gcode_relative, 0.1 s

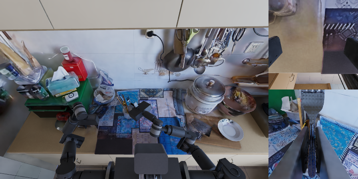R 510 88 197, 69 60 -41, 66 -75 0, 7. L 367 406 98, -3 -2 -100, -1 -100 2, 86. Camera -48 46 1062, 64 2 -77, 1 -100 -2

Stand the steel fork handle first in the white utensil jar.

T1 G91 G1 X4.9 Y4.7 Z-2.5 A0.4 B-0.6 C0.4 S0.0
